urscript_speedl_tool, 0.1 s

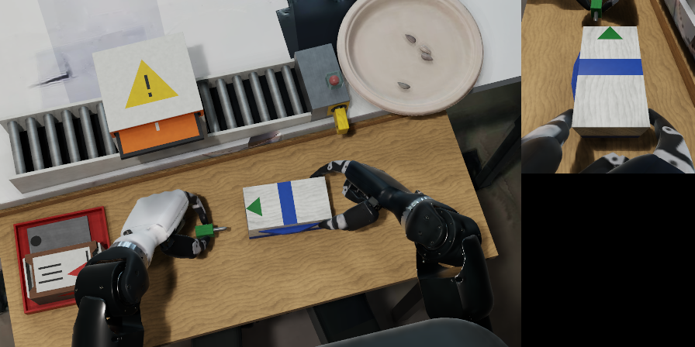R 82 1133 337, -76 64 -12, -15 1 99, 62, tips -18 72 179, -18 150 188, -23 86 125, -40 84 125, -57 84 117. L -77 1145 295, 70 71 -4, -3 8 100, 15, tips 21 101 168, 22 143 173, 26 105 118, 46 107 114, 62 108 107. Camera 1121, 0 95 32, 100 0 0

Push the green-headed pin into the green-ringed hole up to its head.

speedl(in_tool([0.000, 0.000, 0.000, 0.00, 0.00, 0.00]), a=5) # right
rq_move(207) # right
set_thumb([0.000, 0.000, 0.000]) # right
set_index([0.000, 0.000, 0.000]) # right
set_middle([0.000, 0.000, 0.000]) # right
set_ring([0.000, 0.000, 0.000]) # right
set_little([0.000, 0.000, 0.000]) # right
speedl(in_tool([-0.010, 0.015, 0.023, 0.00, 0.00, 0.00]), a=5) # left
rq_move(255) # left
set_thumb([0.000, 0.000, 0.000]) # left
set_index([0.000, 0.000, 0.000]) # left
set_middle([0.000, 0.000, 0.000]) # left
set_ring([0.000, 0.000, 0.000]) # left
set_little([0.000, 0.000, 0.000]) # left
